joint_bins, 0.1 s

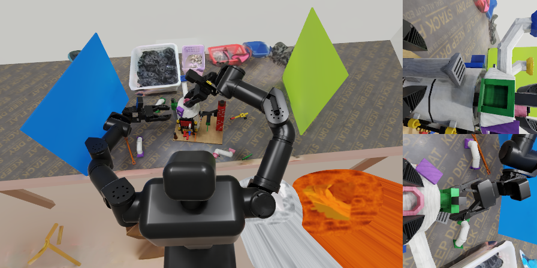R joints 64 -155 -69 -78 -80 32 43, 559 33 241, 8 66 -75, 99 -13 0, 38. L joints -69 41 -91 -51 71 -18 -60, 595 144 97, 22 -94 -25, -97 -23 1, 50. Camera -167 -34 1178, 49 0 -87, -3 -100 -1

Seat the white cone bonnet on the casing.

128 128 128 128 128 127 128 0 128 128 128 128 128 128 128 134
